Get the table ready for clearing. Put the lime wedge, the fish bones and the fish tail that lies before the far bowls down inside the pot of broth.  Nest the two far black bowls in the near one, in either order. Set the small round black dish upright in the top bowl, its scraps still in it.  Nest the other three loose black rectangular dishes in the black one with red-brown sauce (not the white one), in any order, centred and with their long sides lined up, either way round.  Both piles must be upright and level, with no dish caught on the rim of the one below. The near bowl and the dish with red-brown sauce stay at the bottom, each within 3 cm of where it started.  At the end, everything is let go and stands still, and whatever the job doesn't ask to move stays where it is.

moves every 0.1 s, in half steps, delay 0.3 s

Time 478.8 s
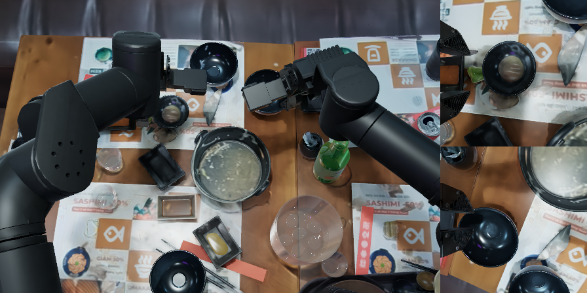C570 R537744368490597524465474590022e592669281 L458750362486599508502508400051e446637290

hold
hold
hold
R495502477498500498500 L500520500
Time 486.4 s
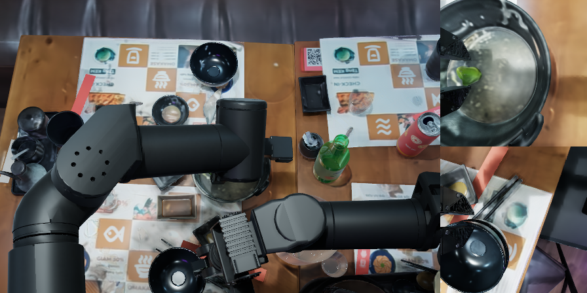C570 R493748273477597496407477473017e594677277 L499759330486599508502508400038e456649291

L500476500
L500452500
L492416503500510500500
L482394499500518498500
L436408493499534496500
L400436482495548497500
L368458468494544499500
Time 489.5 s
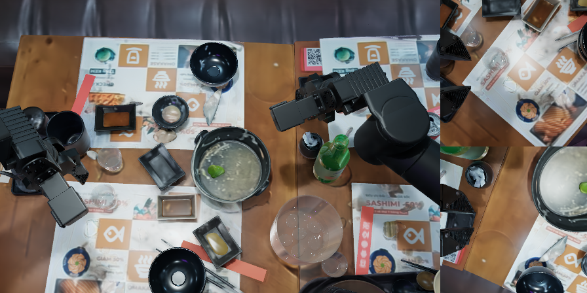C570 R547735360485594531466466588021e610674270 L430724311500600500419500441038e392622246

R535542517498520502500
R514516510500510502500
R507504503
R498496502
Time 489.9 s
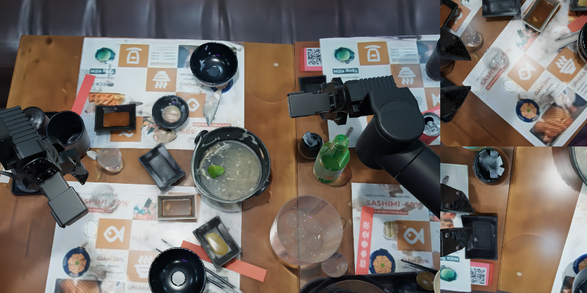C570 R560749366491594533489466593021e607680268 L430724311500600500419500441038e392622246

R500496502
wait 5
R500520498
R499540494
R501552492498502500500
R499550496
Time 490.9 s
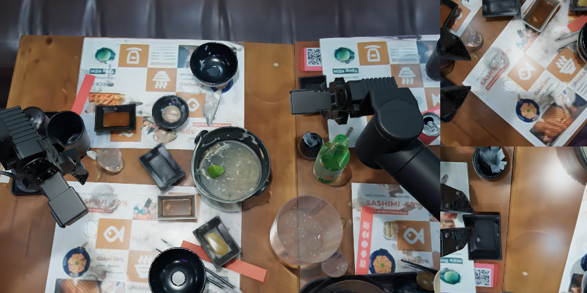C570 R562751367492594534492466594021e606681268 L430724311500600500419500441038e392622246

R498542502
R499538504
R500522502500500498478
R500510498500500498478
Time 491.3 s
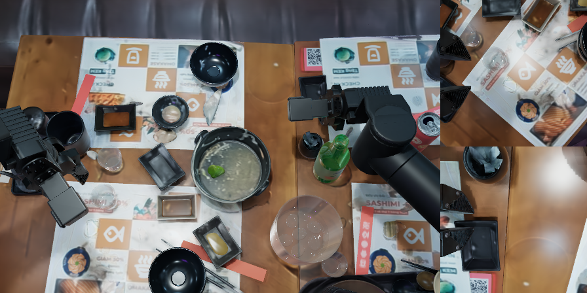C570 R562759367492594534493466594021e604684268 L430724311500600500419500441038e392622246

R498504500500500500486
R498504498500500500494
R500504498498500500494
R500504498498500500494
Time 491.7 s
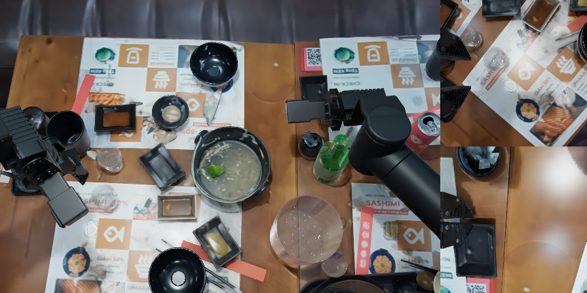C570 R562763368492594534493465594006e602684268 L430724311500600500419500441038e392622246

R500504498
R500504498
R500502498
R499502496
R499480496
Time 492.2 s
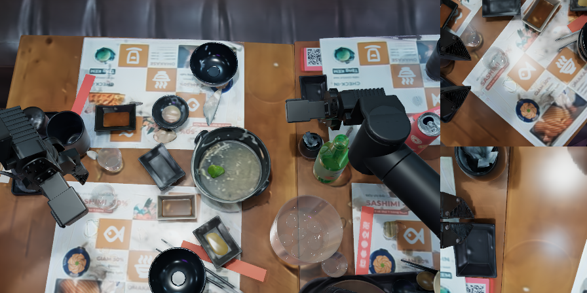C570 R562763368492594534493466594006e602684268 L430724311500600500419500441038e392622246

R500456498
R464434513504496501494
R425420525510490503495
R387422526510486503496
R376432526508486503496
R371434519510484503496
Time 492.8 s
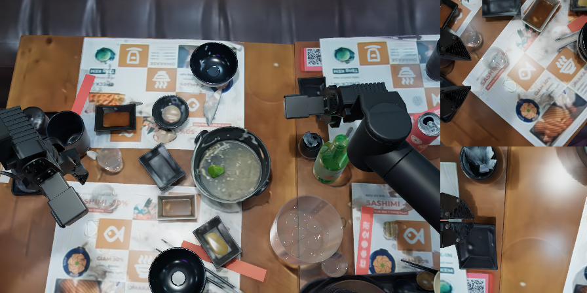C570 R558756367492594533492467594005e601683270 L430724311500600500419500441038e392622246

R378432511510484503496
R378430495511482505496
R379428487513482504496
R386428466513480504496
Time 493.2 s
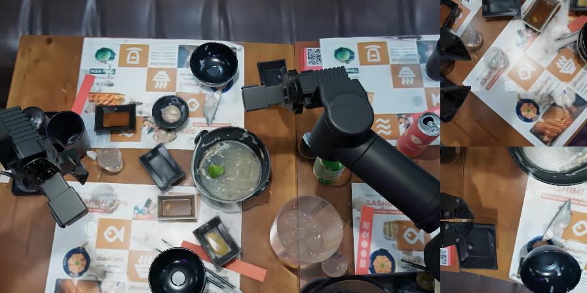C570 R533743370487592536483462591005e592680276 L430724311500600500419500441038e392622246

R392428449511478505496
R403436429511480505496
R411442416513480504496
R413478403511478505496
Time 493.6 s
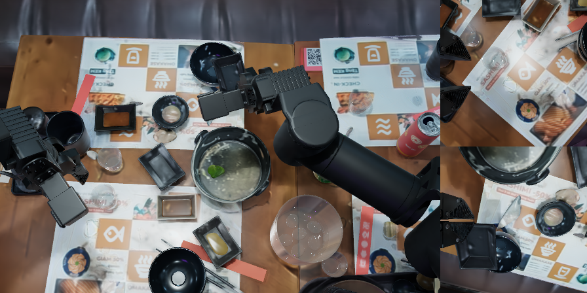C570 R510731364479589540473456585005e585679278 L430724311500600500419500441038e392622246

R415512399511480505496
R426552404508480503496
R432576409508480503496
R448588423507484503496
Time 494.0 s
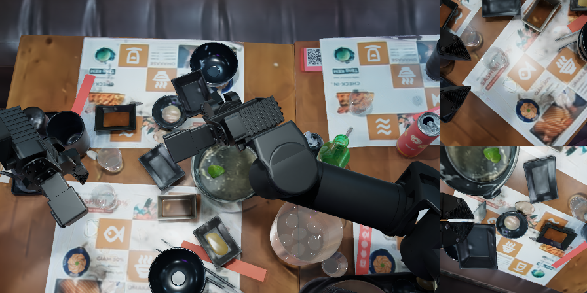C570 R493724347471586543463449577005e583682277 L430724311500600500419500441038e392622246

R451588424505484503496
R466564446504490501496
R476544463502494502496
R488516488
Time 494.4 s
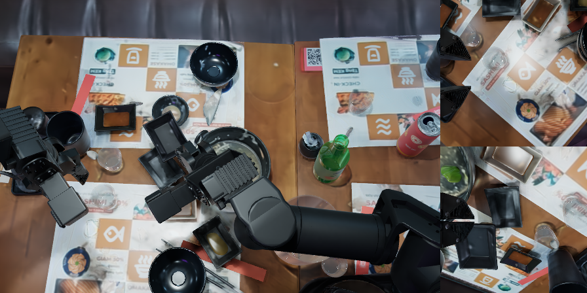C570 R480739330464582544454444569005e581691271 L430724311500600500419500441038e392622246

R496502499e501494504
R499494506e501490508
R499490508
R499492506
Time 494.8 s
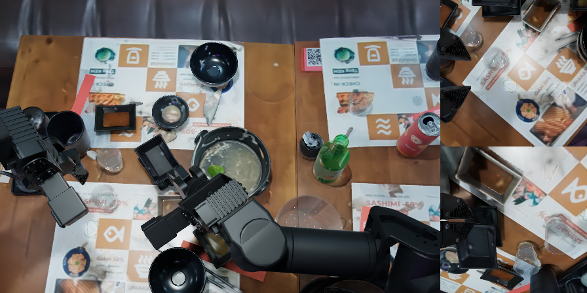C570 R476747323462582542452443567005e580695267 L430724311500600500419500441038e392622246

R499492506
R499492504
R501494504
R501496504
hold
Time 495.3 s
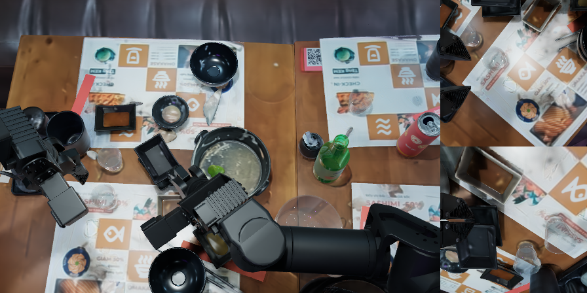C570 R476747324462582543452443566005e580694268 L430724311500600500419500441038e392622246

hold
hold
hold
R502514500493494497496
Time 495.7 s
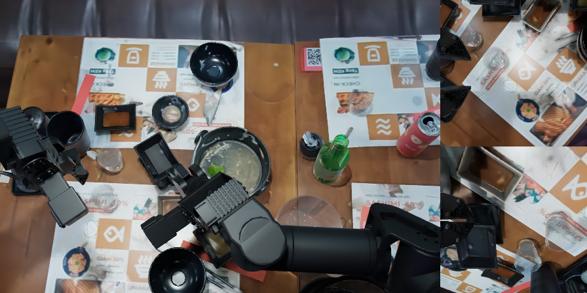C570 R476746324461581543452442566005e580694268 L430724311500600500419500441038e392622246

R504528497487488496496
R511532505490492497496
R509532507494496499496
R506530501
R504528499
R502518498498500498514
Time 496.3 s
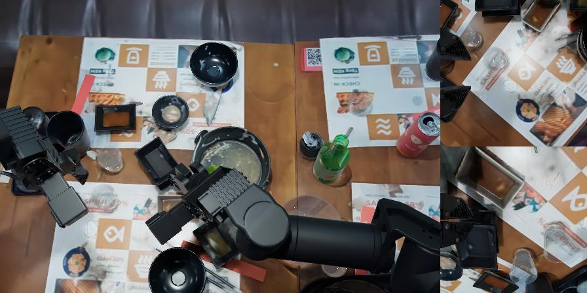C570 R476751324460584536447447566005e581693269 L430724311500600500419500441038e392622246

R501512496498500498512
R497506494500500500509
R499506496
R501506494
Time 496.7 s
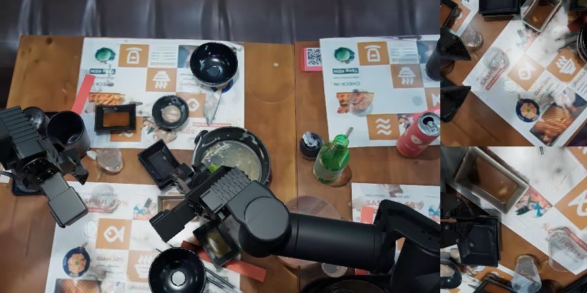C570 R477755325460585535447448567009e581694268 L430724311500600500419500441038e392622246

R499506494
R499504494
R499502496
hold
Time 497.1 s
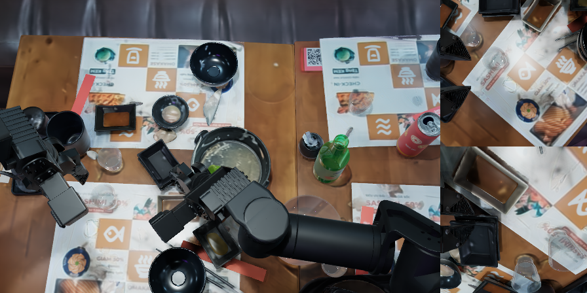C570 R477755325460585535447448567014e581694268 L430724311500600500419500441038e392622246

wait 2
R509480491
R519460481
R542448454495498497540 L520512509502500502540
R562446426493498491540 L537522521502500502540
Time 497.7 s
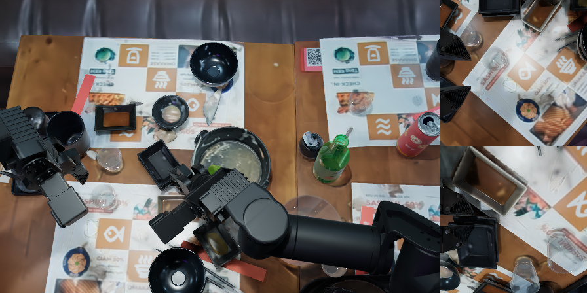C570 R477755323461585535447448567015e582694268 L430724311500600500419500441038e392622246

R572448409492498489535 L568538535505500505537
R573452401490498489517 L585552546507498507519
R581454403490498487508 L604560546507502507508
R586454409490498485500 L606564549509502509500
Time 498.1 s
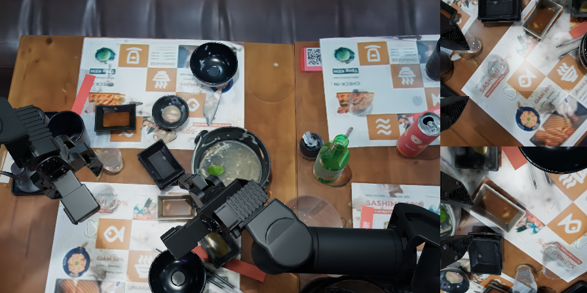C570 R487745312465588531444454569047e590691268 L435727314499600503420500440071e396621252

R594452422488498486500 L604562548509500509500
R601450431488498488500 L597560545507500507500
R612450448490500485500 L572546534505500505500e562542554
R617450455490498485500e586428482 L550532523e541534534
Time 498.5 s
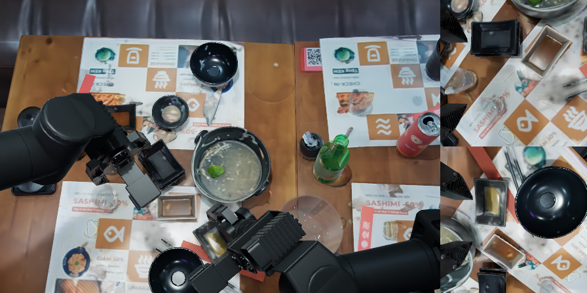C570 R505736291474594522440466572059e602686267 L454738326493599510421500439084e410622270

R622448474490500485500e600416461 L526516510
R628446490492500485500 L511504505
R628446508494500487500
R630448518494502487500
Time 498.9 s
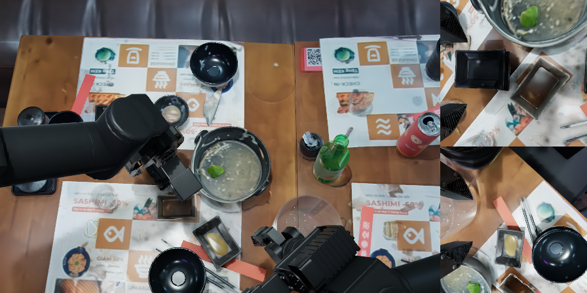C570 R528727279484598511436481574059e618674262 L467746332489599513421500439084e422628281

R626452522494504489500
R621454525494504489500
R592464523497504490500
R564474521501504492500
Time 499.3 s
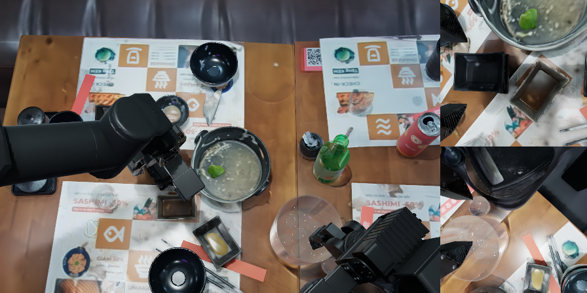C570 R553718277494600503433494574059e636658247 L468746332489599513421500439084e423628281

R532488512
R511494506
R503496504
R503496504
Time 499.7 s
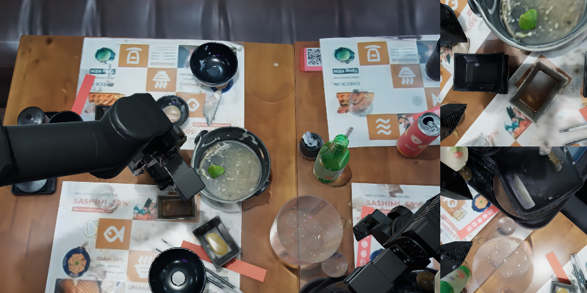C570 R569713280500600500433500575059e643647234 L468746332489599513421500439084e423628281

R501498504
R501498504
hold
hold
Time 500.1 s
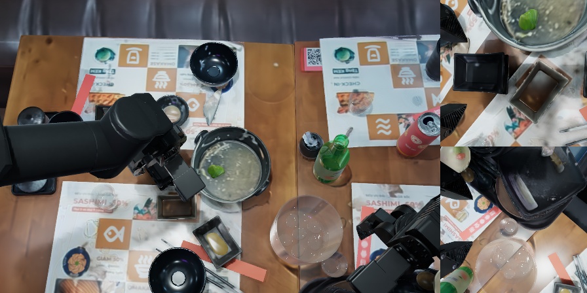C570 R570712280500600500434500575059e644647233 L468746332489599513421500439084e423628281

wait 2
L497520505
L493538509502502500500
L493548507
L492548503
L494544503
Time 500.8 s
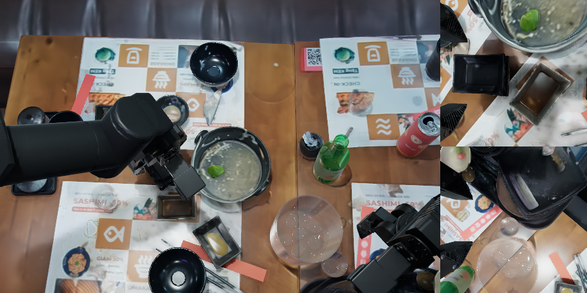C570 R570712281500600500434500575059e644647233 L468748334490598514421501439084e424630282

L494540501
L496536501
L496534499
L496520499498502502460
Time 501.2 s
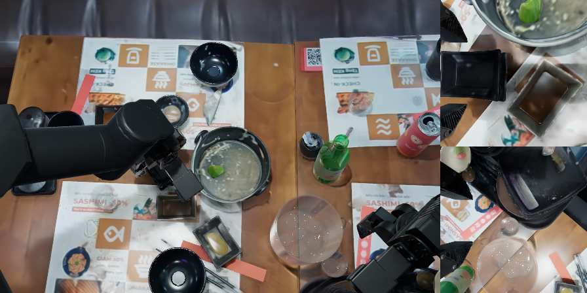C570 R570712281500600500434500575059e644647233 L467757335490598514420501440084e426635284

L497508496498502502460
L498502500500502500460
L498502500500500500460
L498502498500500500460
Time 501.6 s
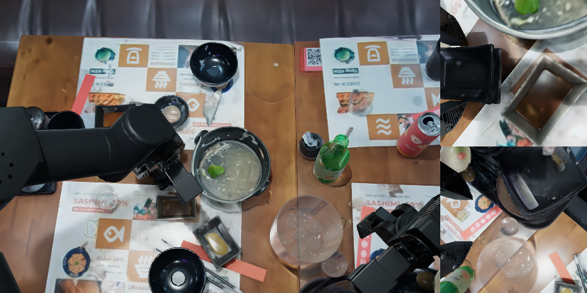C570 R570712281500600500434500575059e644647233 L466762335489598514420500440072e427639285

L498502498500500500460
hold
hold
hold
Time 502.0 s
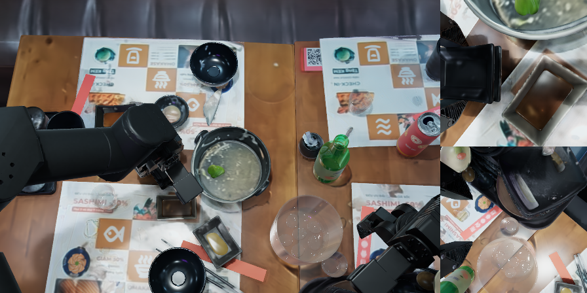C570 R570712281500600500434500575059e644647233 L467762335490598514420500440068e427638285

L498478498
L498456498
L480432527500480500490
L459422552502460500490
L437426580504444499490
L428436587504436499490
L426458589504432499490
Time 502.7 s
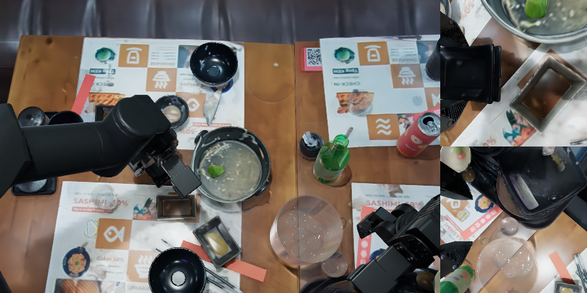C570 R570712281500600500434500575059e644647233 L463754336487599511426498433068e425635284

L433480580504432499490
L443510569502436500490
L452530559502440498490
L467534539500456500490
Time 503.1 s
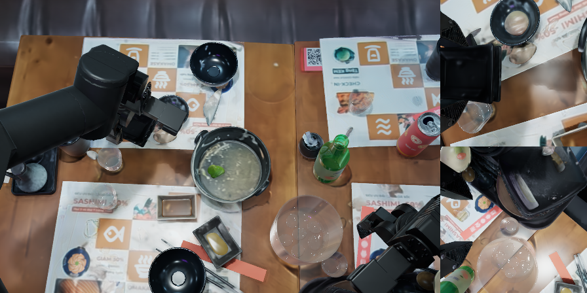C570 R570712281500600500434500575059e644647233 L447744352483598505465499406068e426636284

L481530525500470500490
L498514514502486498490
L501502506
L505496503
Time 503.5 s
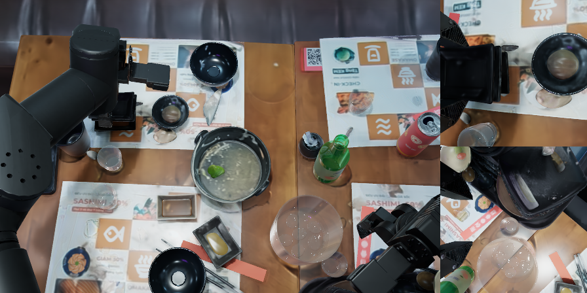C570 R570712281500600500434500575059e644647233 L438749362482598499501499400068e434646288

L505496503
L505494503
L505494503
L503494504
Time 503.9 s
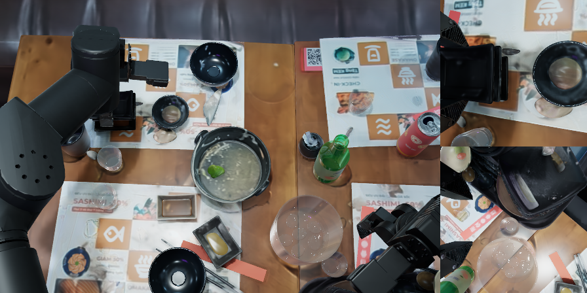C570 R570712281500600500434500575059e644647233 L437751363482598499505500400068e437649288

hold
hold
hold
hold
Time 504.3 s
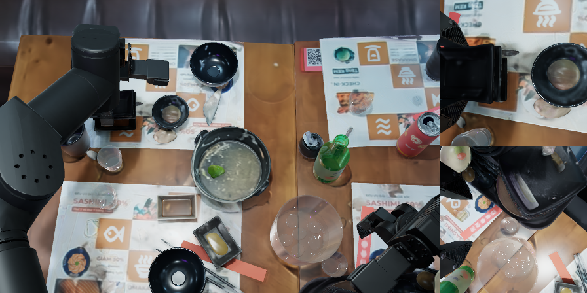C570 R570712281500600500434500575059e644647233 L438751363483599499505500400068e437649288

hold
L495520495
L490538489500498502490
L490546483
L492542485
L497524492500500500514
L499510496500500500510
L502504500500500500508
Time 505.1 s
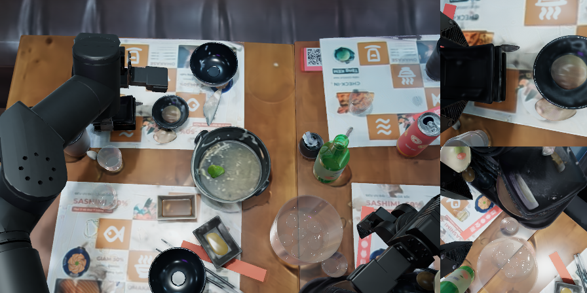C570 R570712281500600500434500575059e644647233 L436756362482598499506501400068e437652288

L500504498
L500504498
L501504496
L502504498
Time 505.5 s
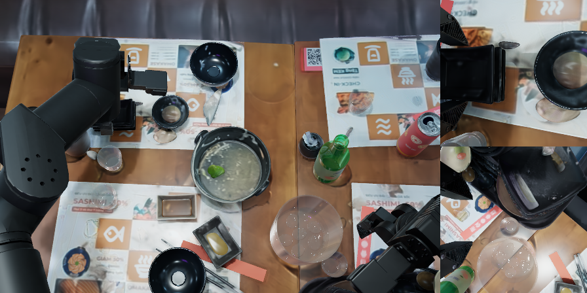C570 R570712281500600500434500575059e644647233 L436758361482598500506501400076e437653288

hold
hold
hold
hold
L502478500
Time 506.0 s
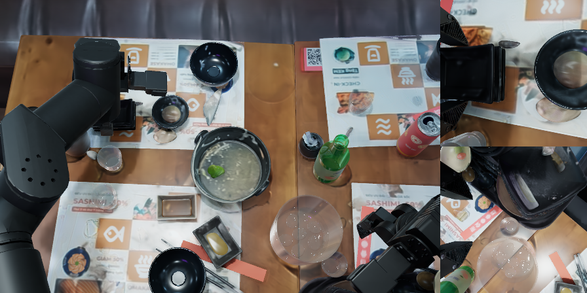C570 R570712281500600500434500575059e644647233 L436759361482598499506501400076e436653288

L504458499
L511426506506510501500
L522410511509520505500
L552430525518536510460
L578460535524550513460
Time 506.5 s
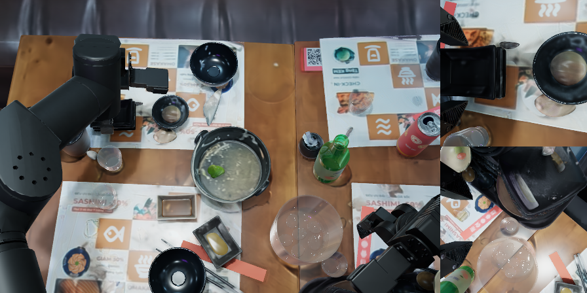C570 R570712281500600500434500575059e644647233 L437753361482598500505501400076e435649288

L600488534520550513460
L613496542516542512473
L620502545518546512484
L616506546522550513492
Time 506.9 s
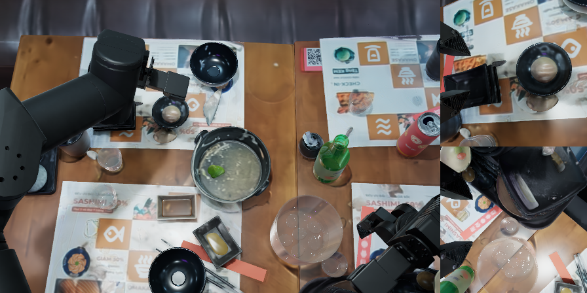C570 R570712281500600500434500575059e644647233 L449742367477596519477513404044e434639287

L604508537520548513500
L602508534518546514500e541528506
L568506527514532510500e523530503
L548508513509520505500
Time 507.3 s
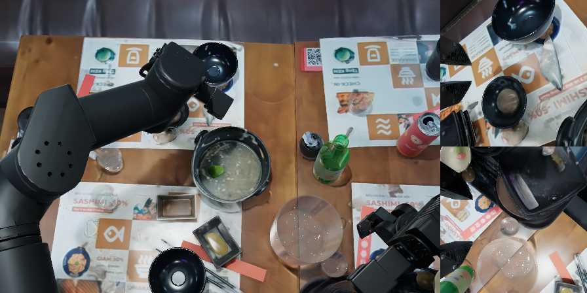C570 R570712281500600500434500575059e644647233 L473742377479589540445523420023e445640290

L522502509504510501500
L507500503
L496498503
hold
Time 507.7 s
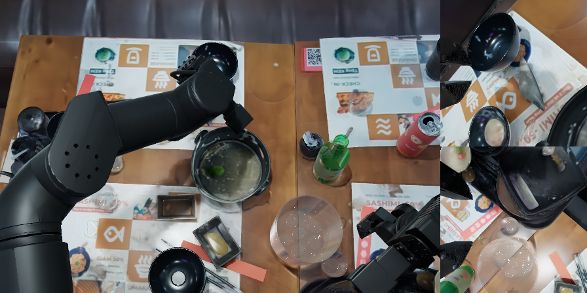C570 R570712281500600500434500575059e644647233 L486743381484584552428526436023e451644291

hold
L499520508
L502540514
L504550512
L504548512
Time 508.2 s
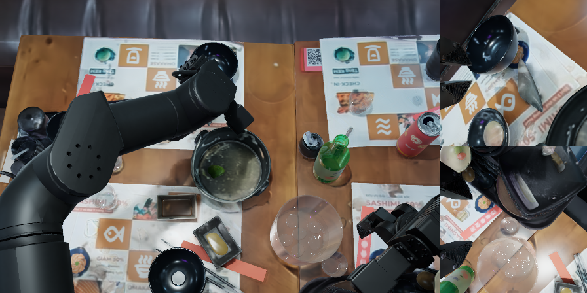C570 R570712281500600500434500575059e644647233 L486743382484584552427526436023e452645291

L502540512e515554494
L501534510e511552492
L503524504498498498477
L500510502500498500477
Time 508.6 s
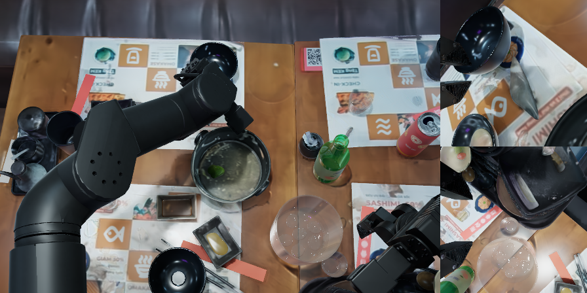C570 R570712281500600500434500575059e644647233 L487752385484584553427526437023e456652291

L504500501500500500486
L502498500500500500495
L504498499500500500495
L504498499500500500495
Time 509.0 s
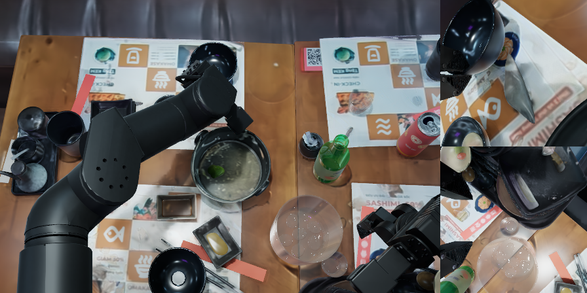C570 R570712281500600500434500575059e644647233 L487756386484584552427525436006e457658290

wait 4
L500476502
L500454502
L493420483502510500495
L488400461502520500495
L484400432500530502495e380406481
